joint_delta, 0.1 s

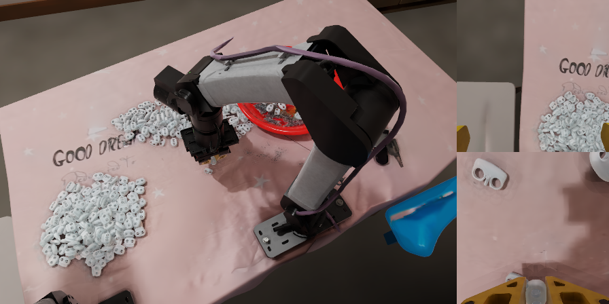R joints 27 88 49 -53 0 33, 206 -121 29, -3 -1 -100, -10 -99 1, 12. L joints 12 78 99 -83 6 11, 282 272 305, 49 0 -87, 0 -100 0, 94. Camera -120 0 699, 42 -21 -88, -44 -90 0

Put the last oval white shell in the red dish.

R498491510490499496493
